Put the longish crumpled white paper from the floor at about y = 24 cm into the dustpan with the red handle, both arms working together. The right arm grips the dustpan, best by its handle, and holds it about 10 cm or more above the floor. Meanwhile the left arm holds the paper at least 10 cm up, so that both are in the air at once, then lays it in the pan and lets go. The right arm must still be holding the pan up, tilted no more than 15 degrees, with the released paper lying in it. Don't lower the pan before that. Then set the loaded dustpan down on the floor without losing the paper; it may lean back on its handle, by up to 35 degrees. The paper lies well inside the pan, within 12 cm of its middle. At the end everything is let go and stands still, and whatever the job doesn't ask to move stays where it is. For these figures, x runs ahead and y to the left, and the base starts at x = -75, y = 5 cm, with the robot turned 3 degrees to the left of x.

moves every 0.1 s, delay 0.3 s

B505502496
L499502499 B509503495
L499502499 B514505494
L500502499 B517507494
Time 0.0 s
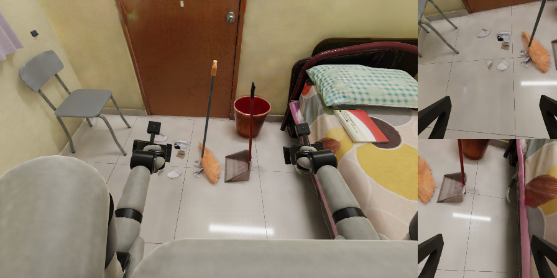C546 R590654388516567572597477499089e575600272 L446653390487563576598521500089e456602273

B518507494
L500502499 B518508494
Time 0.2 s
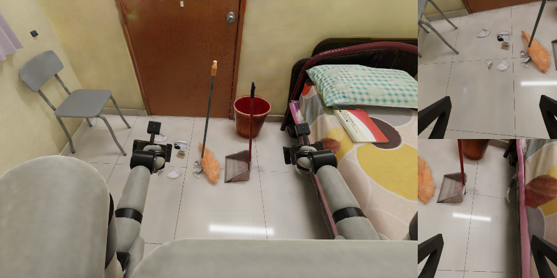C546 R590654388516567572597477499089e575600272 L446653390487563576598521500089e456602272

B518508493
B518508493
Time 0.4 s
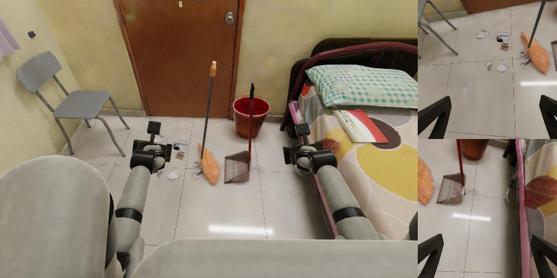C546 R590654388516567572597477499089e575600272 L446653390487563576598521500089e456602272

B518507493
B518507493
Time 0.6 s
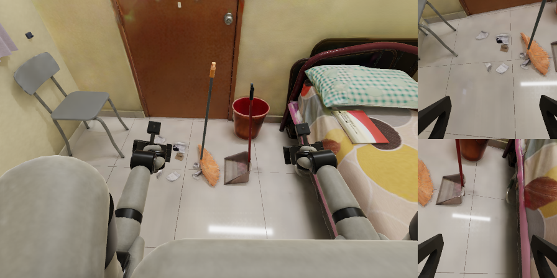C546 R590654388516567572597477499089e575600272 L446653390487563576598521500089e456602272

B518507493
B518508493
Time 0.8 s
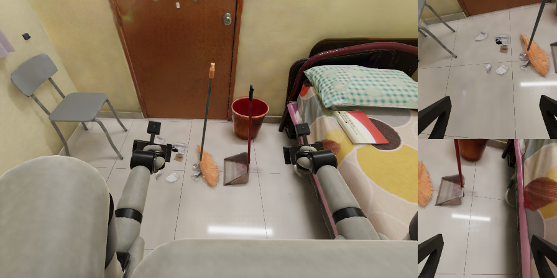C546 R590654388516567572597477499089e575600272 L446653390487563576598521500089e456602272

B518508494
B518508494
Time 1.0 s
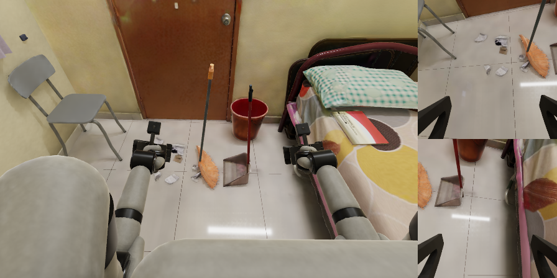C546 R590654388516567572597477499089e575600272 L446653390487563576598521500089e456602272

B518508493
B518507493
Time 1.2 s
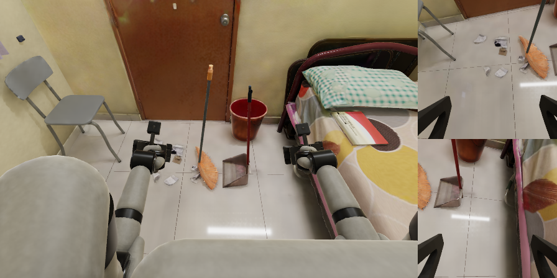C546 R590654388516567572597477499089e575600272 L446653390487563576598521500089e456602272

B518507493
B518507493
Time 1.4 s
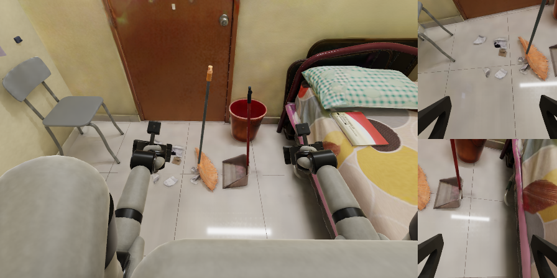C546 R590654388516567572597477499089e575600272 L446653390487563576598521500089e456602272

B518508493
B517508493
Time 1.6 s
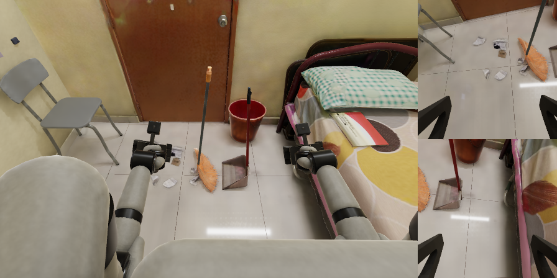C546 R590654388516567572597477499089e575600272 L446653390487563576598521500089e456602272

B517508494
B517508494
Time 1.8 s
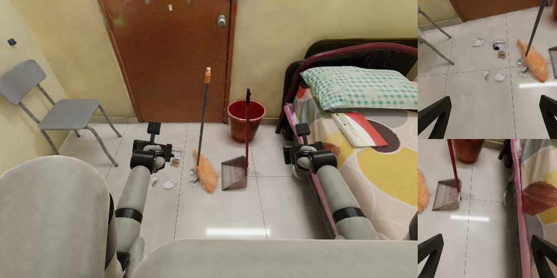C546 R590654388516567572597477499089e575600272 L446653390487563576598521500089e456602272

B518507493
B518507493
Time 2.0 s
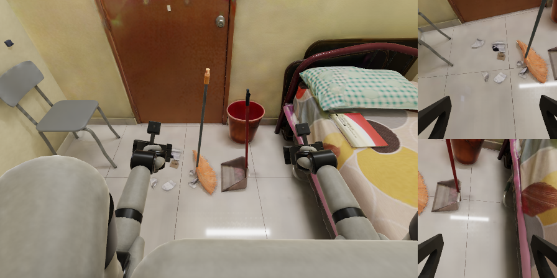C546 R590654388516567572597477499089e575600272 L446653390487563576598521500089e456602272

B518507493
B518508493
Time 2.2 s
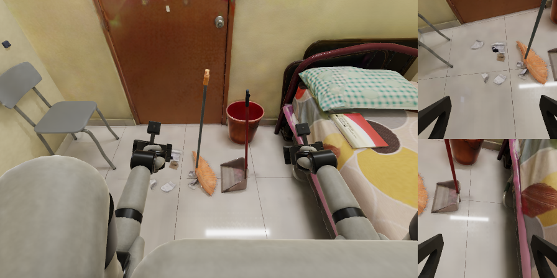C546 R590654388516567572597477499089e575600272 L446653390487563576598521500089e456602272

B518508494
B518508494
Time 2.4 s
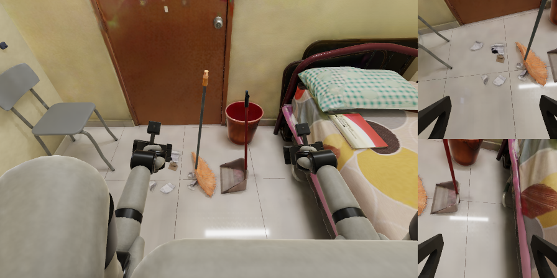C546 R590654388516567572597477499089e575600272 L446653390487563576598521500089e456602272

B518508493
B518508493
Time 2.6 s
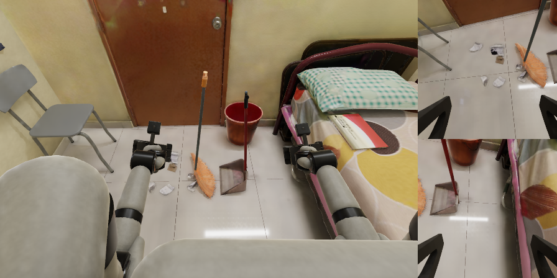C546 R590655388516567572597477499089e575600272 L446653390487563576598521500089e456602272

B518507493
B518507493
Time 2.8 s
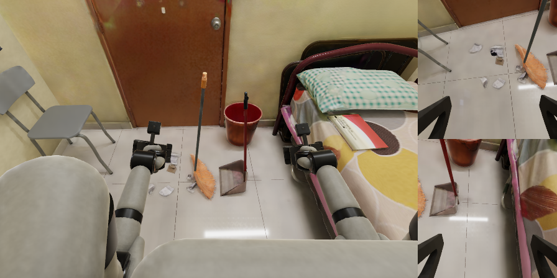C546 R590655388516567572597477499089e575600272 L446653390487563576598521500089e456602272

B518507493
B518508494
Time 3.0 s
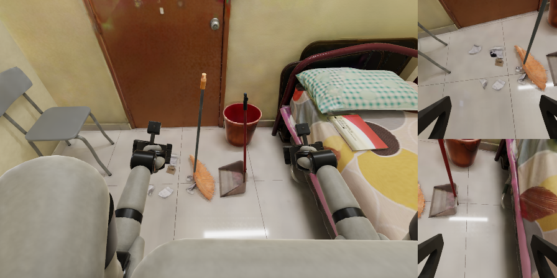C546 R590655388516567572597477499089e575600272 L446653390487563576598521500089e456602272

B518508493
B517508493
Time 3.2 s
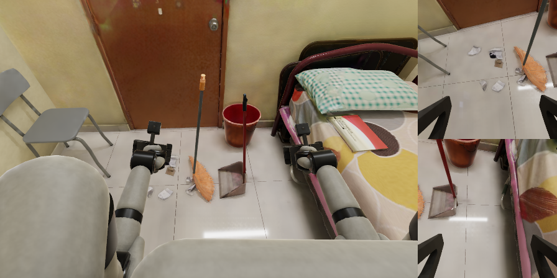C546 R590655388516567572597477499089e575600272 L446653390487563576598521500089e456602272

B517508493
B517508493
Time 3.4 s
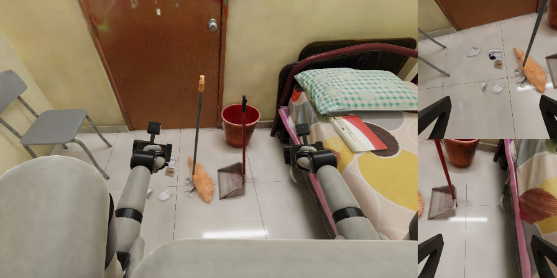C546 R590655388516567572597477499089e575600272 L446653390487563576598521500089e456602272

B518507494
B518507494
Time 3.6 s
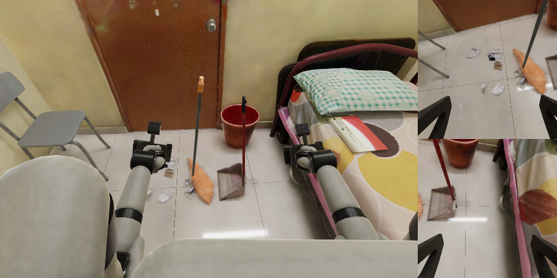C546 R590655388516567572597477499089e575600272 L446653390487563576598521500089e456602272

B518507493
B518508493
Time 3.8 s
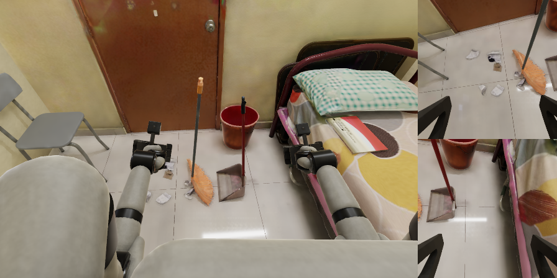C546 R590655388516567572597477499089e575600272 L446653390487563576598521500089e456602272

B518508493
B518508493
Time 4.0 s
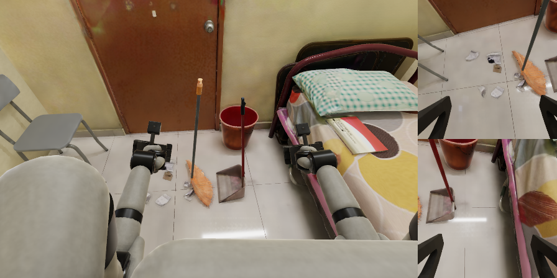C546 R590655388516567572597477499089e575600272 L446653390487563576598521500089e456602272

B518508494
B518508494
